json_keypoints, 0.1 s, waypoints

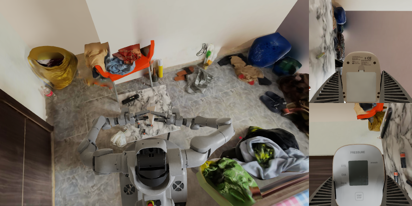R 417 -19 147, 25 97 0, 0 0 -100, 116. L 433 9 148, 14 -99 1, 0 1 100, 98. Camera -164 -7 1408, 48 -3 -87, -6 -100 -1
{"right": {"points": [387.1, -134.8, 147.9, 417.3, -18.4, 215.3, 416.9, -18.9, 79.6]}, "left": {"points": [415.5, 128.0, 147.1, 432.2, 9.8, 207.4, 432.8, 8.5, 89.5]}}

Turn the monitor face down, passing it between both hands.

{"right": {"points": [386.9, -140.9, 147.7, 416.7, -24.4, 217.4, 416.8, -24.8, 77.4]}, "left": {"points": [416.6, 127.7, 146.7, 433.3, 9.2, 187.1, 433.4, 8.5, 108.6]}}
